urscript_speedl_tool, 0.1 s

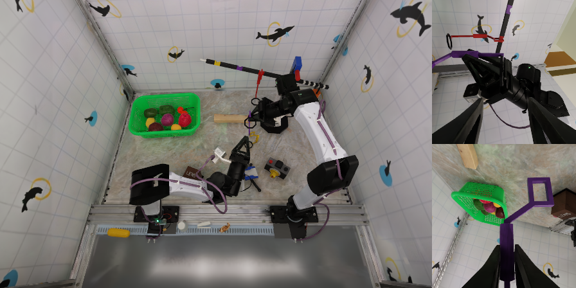R 119 667 503, -68 70 22, -4 26 -96, 12. L 83 634 373, 33 -26 91, -10 -97 -24, 42. Camera 945, -3 87 50, 100 4 0

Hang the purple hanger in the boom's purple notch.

speedl(in_tool([0.000, 0.000, 0.000, -0.03, 0.03, -0.03]), a=5) # right
rq_move(255) # right
speedl(in_tool([0.000, 0.000, 0.000, 0.00, 0.00, 0.00]), a=5) # left
rq_move(142) # left
